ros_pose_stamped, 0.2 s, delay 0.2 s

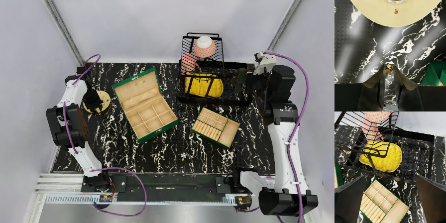R 337 -282 346, 93 20 -31, 20 -98 -3, 84. L 340 370 85, 14 8 -99, 51 -86 0, 13. Camera -164 4 951, 50 2 -86, 1 -100 -1
right_pose: {position: {x: 0.3368, y: -0.2817, z: 0.3465}, orientation: {x: -0.807, y: -0.072, z: -0.582, w: 0.071}}
right_gripper: {position: 0.0836}
left_pose: {position: {x: 0.3404, y: 0.3705, z: 0.0852}, orientation: {x: -0.962, y: -0.262, z: -0.079, w: 0.022}}
left_gripper: {position: 0.0129}

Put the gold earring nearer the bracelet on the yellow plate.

right_pose: {position: {x: 0.3368, y: -0.2817, z: 0.3467}, orientation: {x: -0.806, y: -0.072, z: -0.583, w: 0.071}}
left_pose: {position: {x: 0.3956, y: 0.3973, z: 0.0865}, orientation: {x: -0.964, y: -0.258, z: -0.067, w: 0.022}}
left_gripper: {position: 0.0000}
